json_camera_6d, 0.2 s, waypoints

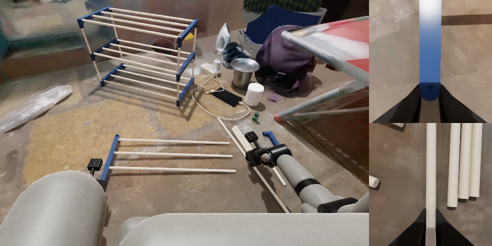R 302 165 862, -19 26 95, 93 -26 25, 10. L -337 268 727, -6 37 93, 100 4 5, 19. Base. Camera 747, 1 -69 -72
{"right": {"position": [0.302, 0.165, 0.862], "rotation": [-0.315, -0.929, 0.194, 0.931, -0.262, 0.255], "gripper": 0.010}, "left": {"position": [-0.337, 0.268, 0.727], "rotation": [0.019, -0.928, 0.372, 0.998, 0.039, 0.045], "gripper": 0.019}, "base": [0.000, 0.000, 0.000]}

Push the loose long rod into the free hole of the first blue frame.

{"right": {"position": [0.302, 0.168, 0.864], "rotation": [-0.310, -0.929, 0.204, 0.933, -0.256, 0.253], "gripper": 0.000}, "left": {"position": [-0.336, 0.267, 0.728], "rotation": [0.022, -0.928, 0.372, 0.998, 0.041, 0.044], "gripper": 0.000}, "base": [0.000, 0.000, 0.001]}
